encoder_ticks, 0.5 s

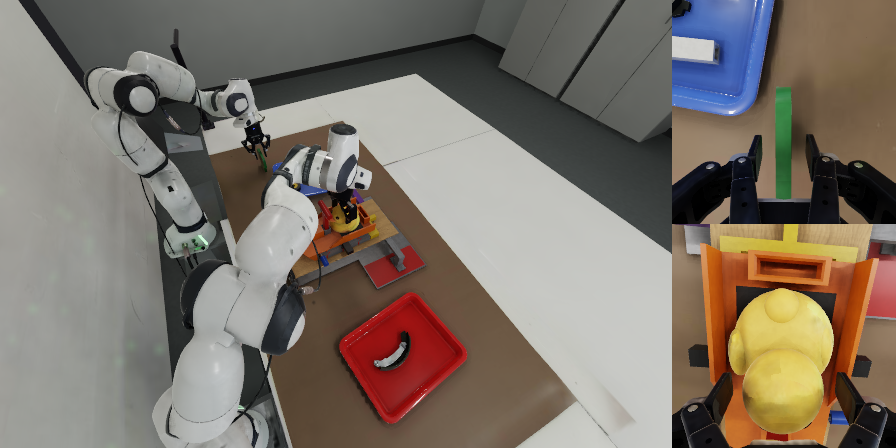R joints 25 26 17 -79 -8 104 38, 529 29 195, -1 0 -100, 10 -99 0, 88. L joints 7 -10 22 -141 -12 124 129, 378 616 83, 1 -24 -97, -100 -3 0, 42. Camera 245 -528 951, 26 55 -79, 90 -43 0
2338,2343,2243,1151,1957,3228,2481,88,2131,1931,2300,449,1917,3453,3510,42

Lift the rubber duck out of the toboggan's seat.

2337,2337,2243,1143,1957,3234,2483,88,2138,1893,2305,494,1944,3375,3492,42
